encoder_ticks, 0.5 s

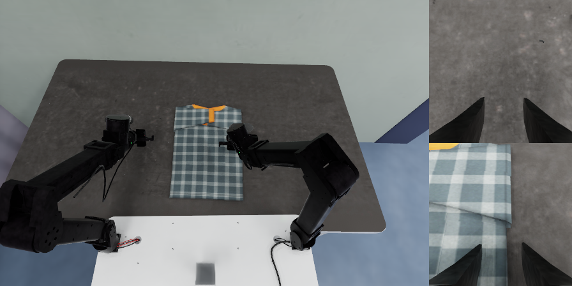R joints 36 100 46 5 26 26, 372 -136 26, 70 -2 -72, -2 -100 0, 36. L joints -9 76 38 -5 -7 -7, 359 260 84, 69 -1 -72, -1 -100 0, 35. Camera -98 -17 832, 49 -2 -87, -1 -100 1
2454,3181,2567,2107,2340,2343,36,1945,2914,2480,1992,1971,1969,35

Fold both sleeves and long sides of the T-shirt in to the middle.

2444,3209,2572,2137,2326,2333,0,1945,2914,2480,1992,1971,1969,36
